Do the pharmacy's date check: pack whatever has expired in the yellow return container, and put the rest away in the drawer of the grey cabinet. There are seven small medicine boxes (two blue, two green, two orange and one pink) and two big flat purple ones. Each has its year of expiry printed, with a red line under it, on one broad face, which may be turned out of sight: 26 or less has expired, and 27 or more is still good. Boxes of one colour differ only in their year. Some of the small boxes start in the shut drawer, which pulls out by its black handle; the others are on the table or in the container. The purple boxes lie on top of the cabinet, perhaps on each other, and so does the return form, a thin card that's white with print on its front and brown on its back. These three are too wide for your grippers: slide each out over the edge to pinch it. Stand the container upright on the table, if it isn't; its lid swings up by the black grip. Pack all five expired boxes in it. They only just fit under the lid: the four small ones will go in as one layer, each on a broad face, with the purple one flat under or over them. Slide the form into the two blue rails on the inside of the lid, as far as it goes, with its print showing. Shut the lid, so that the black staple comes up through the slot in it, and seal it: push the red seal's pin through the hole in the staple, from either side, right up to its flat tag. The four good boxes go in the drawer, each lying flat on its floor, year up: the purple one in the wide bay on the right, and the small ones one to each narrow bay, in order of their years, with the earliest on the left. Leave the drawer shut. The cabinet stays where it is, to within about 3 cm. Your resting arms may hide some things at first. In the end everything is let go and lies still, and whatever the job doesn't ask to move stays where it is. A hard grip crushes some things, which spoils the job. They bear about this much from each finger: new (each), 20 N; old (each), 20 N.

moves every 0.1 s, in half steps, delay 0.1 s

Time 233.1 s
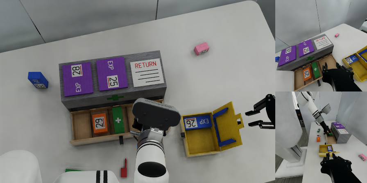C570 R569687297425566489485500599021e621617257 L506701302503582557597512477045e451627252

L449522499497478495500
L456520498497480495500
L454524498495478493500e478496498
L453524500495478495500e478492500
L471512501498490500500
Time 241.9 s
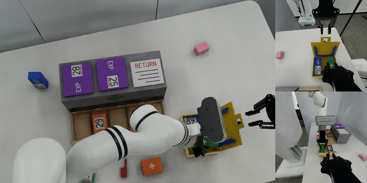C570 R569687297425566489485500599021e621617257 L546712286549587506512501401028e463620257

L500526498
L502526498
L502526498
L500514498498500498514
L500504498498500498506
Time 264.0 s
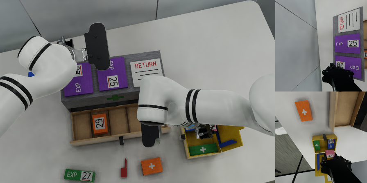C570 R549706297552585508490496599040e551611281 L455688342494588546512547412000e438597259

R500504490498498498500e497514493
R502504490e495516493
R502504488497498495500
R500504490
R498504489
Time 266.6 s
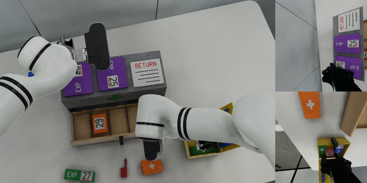C570 R552716293556582508485500599046e548620276 L455688342494588546512547412000e438597259

hold
hold
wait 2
R492492499
R486482498
R486480500
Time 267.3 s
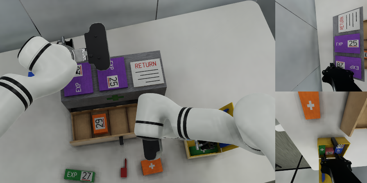C570 R551715292556582507486501599046e548620276 L455688342494588546512547412000e438597259

R486478500
R486474502
R483474503
R483474503
R484474501
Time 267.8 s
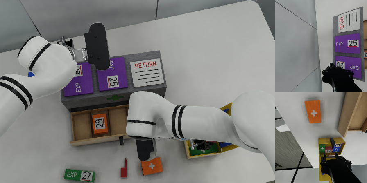C570 R547710291556582507485501599046e546618276 L455688342494588546512547412000e438597259

R491484503
R497492504
R499496504
R499498504
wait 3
R501488494502500500512
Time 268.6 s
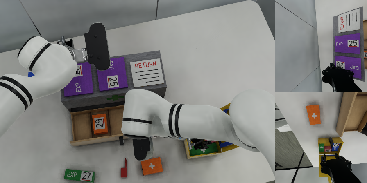C570 R546707291556582507486501599046e545616276 L455688342494588546512547412000e438597259

R502478488502500500512
R506476487500500498508
R508476487
R505476485
R504476487
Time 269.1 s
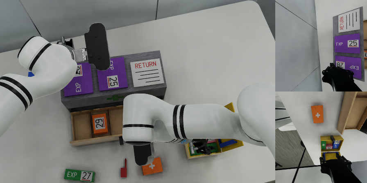C570 R546701288556582508485500599057e547613278 L455688342494588546512547412000e438597259

R503486492
R503484492
R504478489
R504476487
R504476487
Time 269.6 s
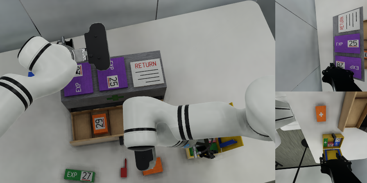C570 R547697285556582508485500599057e549611280 L455688342494588546512547412000e438597259

R505476485
R507474485e505474509
R503484492e501476506
R500496502
hold
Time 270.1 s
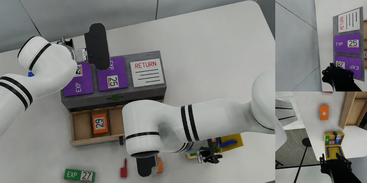C570 R548692282557582508485500599057e550608281 L455688342494588546512547412000e438597259

hold
hold
R483522493496498510500e508510501
R431570476490494535500e523540498
R368610455485492560500e541570489
R329608442485496575500e544586479
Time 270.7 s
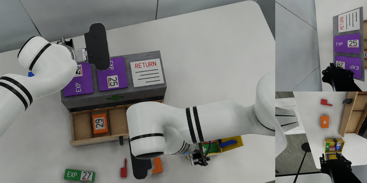C570 R537701279541591507482501598057e553612281 L455688342494588546512547412000e438597259

R330572448488498571500e541578475
R384534468492500547500e528552479
R452512484497502520500e510524490
R491504494
hold
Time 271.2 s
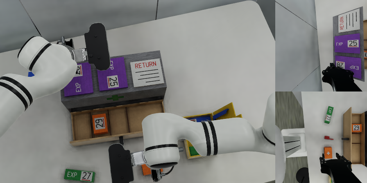C570 R508714271500600500481499598057e560625277 L455688342494588546512547412000e438597259

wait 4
R501510496
R501520496
R501522496
R500516498
R500516498
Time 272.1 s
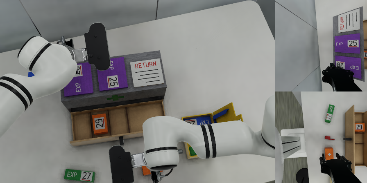C570 R508717271500600500481500598057e560627276 L455688342494588546512547412000e438597259

R500516500e493494503
R500516498e493490505
R497510506
R501508506
R500504502500500500494
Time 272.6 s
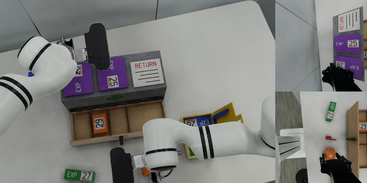C570 R508721271500600500481500598057e560627276 L455688342494588546512547412000e438597259

R500502500500500500494
R500500500500500500488
R500500498500500500488
R500500498500500500488
R500500500500500498491
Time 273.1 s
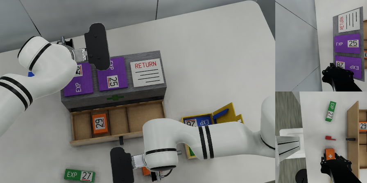C570 R508721271499600500481500598040e559627276 L455688342494588546512547412000e438597259

R500500500500500498495
R500500500500500500495
R500500500500500500495
R500488500500500500505
R500476500
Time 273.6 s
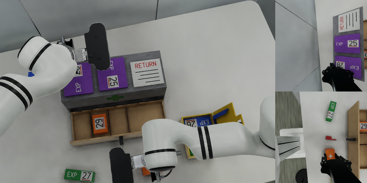C570 R508721270500600500481500598040e559626276 L455688342494588546512547412000e438597259

R501470504
R503474507
R501486506
R501494504e497486508
R502498502e497488506
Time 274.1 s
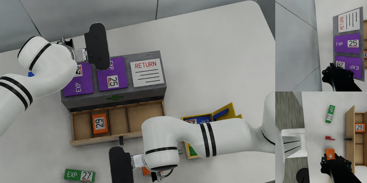C570 R508716270500600500481500598040e559624277 L455688342494588546512547412000e438597259

R499498506
R497498504
R499498504
hold
hold
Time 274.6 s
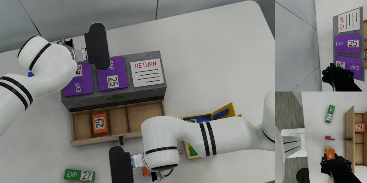C570 R508716271500600500481500598040e559623278 L455688342494588546512547412000e438597259

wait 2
R500488500
R500476500
R500470502
R502472502
R500472502
R500474500
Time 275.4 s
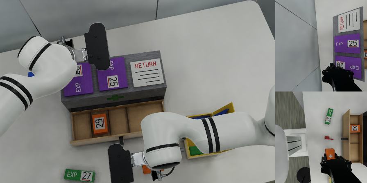C570 R508710271500600500481500598040e559620280 L455688342494588546512547412000e438597259

R500472500
R502472500
R502472502
R502472502
R500470502
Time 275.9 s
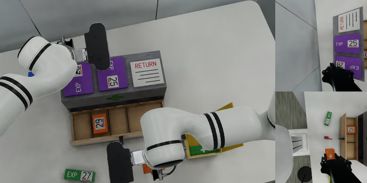C570 R508703271500600500481500598040e559616281 L455688342494588546512547412000e438597259

R500472502
R500486502
hold
hold
hold
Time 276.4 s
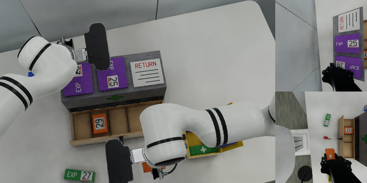C570 R508699271500600500481500598040e563614282 L455688342494588546512547412000e438597259

R513500508e516502503
R545502530498502502500e557504508
R590508554497506504500e608506509
R627512565500510502500e642506498
R647514554502510498500e647502483
R638514534501508496500e626498473
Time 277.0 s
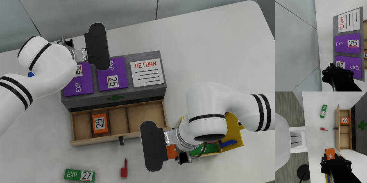C570 R531700282498600500483500599040e581615282 L455688342494588546512547412000e438597259

R595508515501506496500e583496476
R540504505e535498488
R508502501
hold
hold
